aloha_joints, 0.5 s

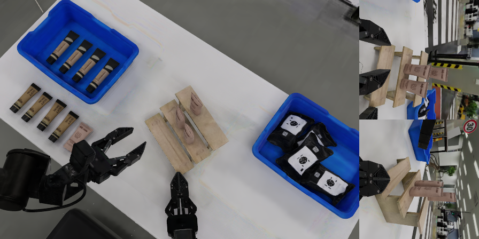R joints 16 -20 16 -98 -9 -9 21, 416 -75 57, 76 63 -19, 64 -77 0, 0. L joints -2 43 -46 -128 45 17 47, 428 74 120, 89 -21 -41, -21 -98 4, 49. Camera 309 -149 1027, 24 17 -96, 58 -81 0
[-0.036, 0.755, -0.811, -2.237, 0.785, 0.298, 0.819, 0.47, 0.286, -0.357, 0.277, -1.706, -0.165, -0.154, 0.365, 0.00]

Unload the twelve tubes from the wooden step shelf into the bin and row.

[-0.108, 0.411, -0.957, -1.650, 0.267, -0.223, 0.622, 0.48, 0.288, -0.359, 0.279, -1.702, -0.164, -0.139, 0.364, 0.00]
